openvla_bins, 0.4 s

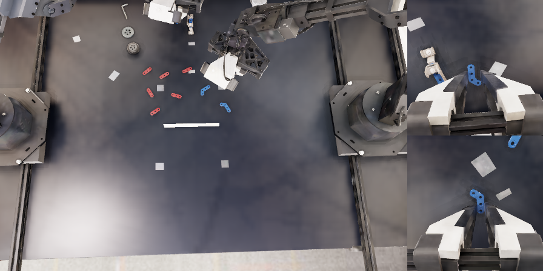R 79 -180 837, -3 24 97, -84 -53 11, 9. L -79 -342 880, -3 27 96, -97 -23 4, 15. Camera 785, 0 -25 -97

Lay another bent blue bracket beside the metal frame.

139 96 118 129 125 118 8 119 163 108 129 136 154 75
